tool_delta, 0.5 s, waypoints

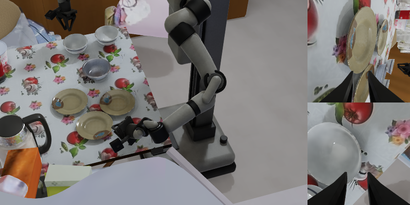R -417 1410 1773, 3 95 -32, -78 22 59, 27. L -155 1448 1178, -72 49 50, -39 -87 28, 19. Base. Camera 1511, 0 74 67, 100 0 0

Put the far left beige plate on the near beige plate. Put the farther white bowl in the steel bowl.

R503506505501499499500 L504498508499501499499 B500500500
